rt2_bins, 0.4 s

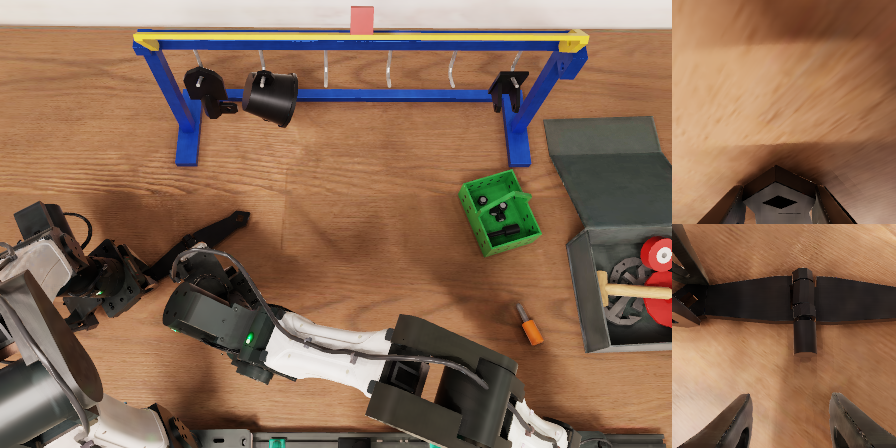R 245 223 53, 55 43 -71, 61 -79 -1, 38. L 264 338 14, 21 -29 -93, 81 58 0, 31. Camera 42 35 898, 34 -1 -94, 0 -100 0

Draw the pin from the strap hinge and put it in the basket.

0 128 129 128 128 128 128 154 128 128 128 128 128 128 255
